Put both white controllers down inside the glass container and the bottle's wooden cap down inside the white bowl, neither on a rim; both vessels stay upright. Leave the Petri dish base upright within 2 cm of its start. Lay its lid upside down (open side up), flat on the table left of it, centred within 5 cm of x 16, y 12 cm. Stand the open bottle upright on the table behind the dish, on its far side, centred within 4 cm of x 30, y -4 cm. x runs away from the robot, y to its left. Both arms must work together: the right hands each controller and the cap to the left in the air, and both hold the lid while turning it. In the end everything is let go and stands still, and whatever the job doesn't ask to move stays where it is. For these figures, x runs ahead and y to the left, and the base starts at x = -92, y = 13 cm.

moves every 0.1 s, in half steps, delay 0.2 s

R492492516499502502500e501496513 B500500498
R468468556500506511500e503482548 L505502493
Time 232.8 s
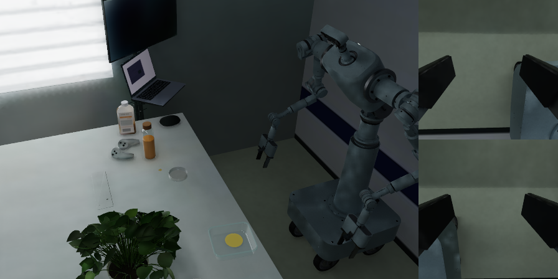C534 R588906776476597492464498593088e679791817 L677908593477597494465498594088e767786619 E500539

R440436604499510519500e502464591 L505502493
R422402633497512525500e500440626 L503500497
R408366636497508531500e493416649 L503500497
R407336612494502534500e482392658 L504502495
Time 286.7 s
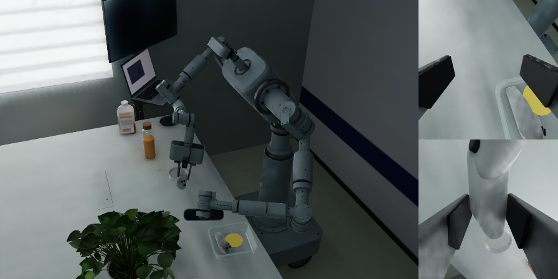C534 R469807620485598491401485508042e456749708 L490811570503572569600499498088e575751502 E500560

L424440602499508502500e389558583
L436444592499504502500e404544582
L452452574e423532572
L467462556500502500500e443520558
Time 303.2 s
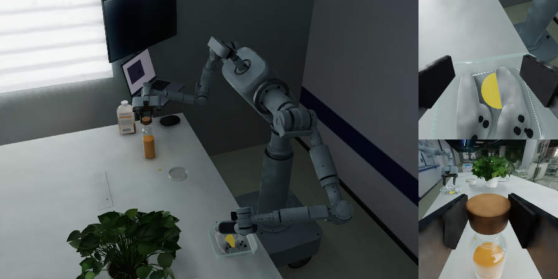C534 R416781707509517402400500491047e491793791 L516819565491564577599512502088e607754505 E500560

L390444615501542526500e343548517
L393432619497546526500e324528521
L396422615492550529500e311504527
L406418611485552529500e305476533
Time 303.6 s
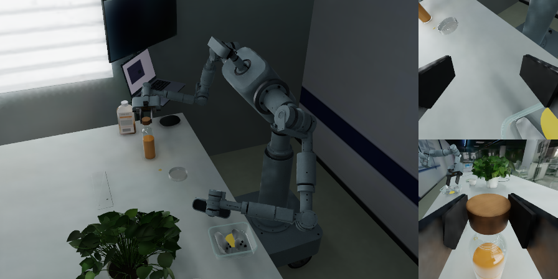C534 R416781707509517402400500491047e491793791 L497809586503563578593527475088e580762509 E500560

L415414603478552530500e307448538
L427414590472552530500e317422546
L437416579466550530500e329402555
L444420565461546531500e348384560
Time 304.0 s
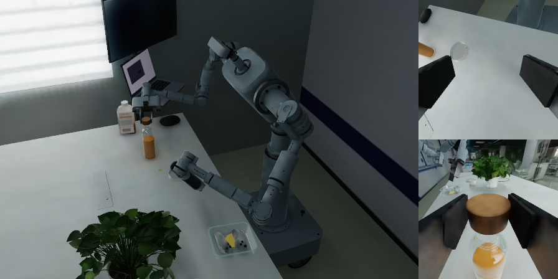C534 R416781707509517402400500491047e491793791 L478790610518579559565536433088e537750519 E500560

L451424552460542528500e370376565
L456428539460536528500e392372567
L459432530461532526500e416374567
L466442517462526522500e436384566
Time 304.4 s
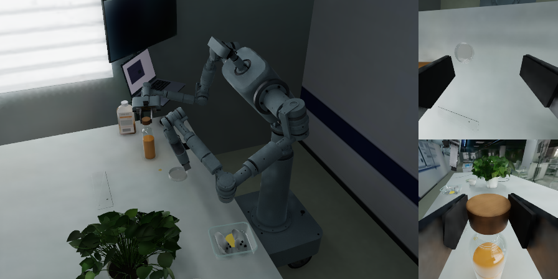C534 R416781707509517402400500491047e491793791 L469777619514594532538524411088e512730530 E500560

L471448511467520520500e454400558
L476456506472516518500e469418550
L483468505478512513500e479440539
L490482503487506506500e489466524
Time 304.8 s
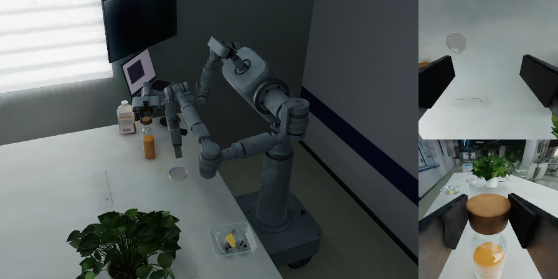C534 R416781707509517402400500491047e491793791 L463766621503600505520504402088e501710541 E500560

L496492501e497486509
hold
hold
hold
